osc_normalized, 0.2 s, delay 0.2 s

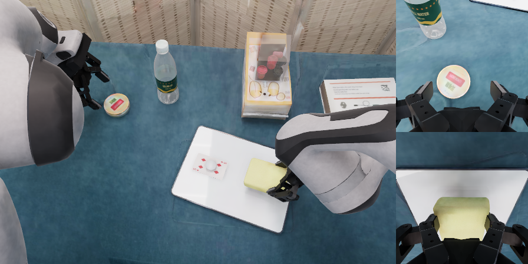R 428 -138 62, 10 41 -91, -97 24 0, 62. L 617 335 92, 1 -50 -87, -100 -1 0, 85. Camera 90 18 832, 50 5 -86, 10 -99 0

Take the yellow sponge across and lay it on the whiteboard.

[-0.003, -0.008, -0.041, 0.000, 0.000, 0.000, 0.48, 0.025, 0.020, -0.027, 0.005, 0.001, 0.016, -0.99]
